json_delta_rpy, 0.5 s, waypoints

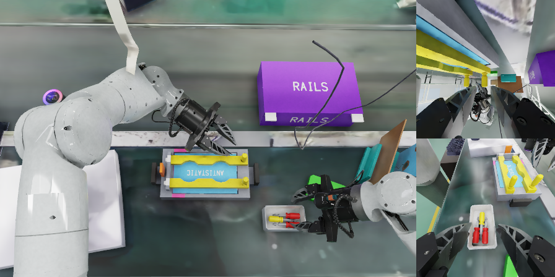R 228 -224 71, 0 65 -76, 100 -4 -4, 54. L 391 -61 91, -44 -78 -44, 87 -49 1, 28. Camera 96 -2 859, 38 0 -92, 1 -100 1

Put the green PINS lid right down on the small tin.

{"right": {"position": {"x": 57.0, "y": -113.4, "z": -7.9}, "rotation": {"roll": -19.0, "pitch": -0.9, "yaw": -15.8}, "grip": 1.00}, "left": {"position": {"x": 0.0, "y": 0.2, "z": -0.1}}}
